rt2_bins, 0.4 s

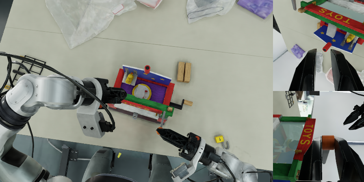R 196 -68 240, 29 96 -4, -2 4 100, 15. L 257 43 304, 25 -52 -81, 0 84 -54, 17. Camera 141 -16 837, 24 4 -97, 17 -98 0

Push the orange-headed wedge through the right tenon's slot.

0 128 122 106 136 134 124 255 122 117 124 124 135 119 71
